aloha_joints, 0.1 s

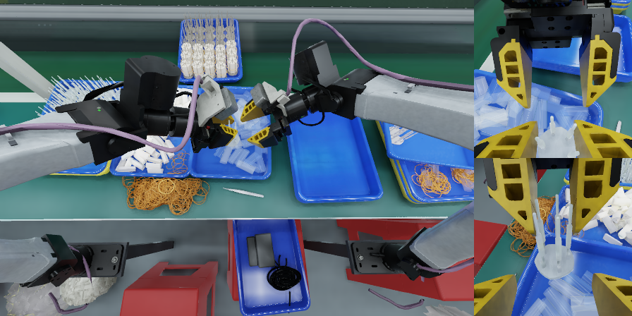R joints 34 112 81 -22 -60 -47, 293 -25 171, -25 89 -39, 97 26 -2, 55. L joints -45 95 67 -6 26 16, 283 18 196, 22 -83 -52, -96 -26 1, 27. Camera 58 10 576, 37 -1 -93, -1 -100 1
[-0.781, 1.661, 1.162, -0.111, 0.454, 0.276, 0.28, 0.601, 1.954, 1.414, -0.381, -1.053, -0.827, 0.58]

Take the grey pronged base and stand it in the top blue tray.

[-0.781, 1.661, 1.158, -0.106, 0.451, 0.273, 0.22, 0.647, 1.967, 1.392, -0.272, -1.014, -0.750, 0.58]
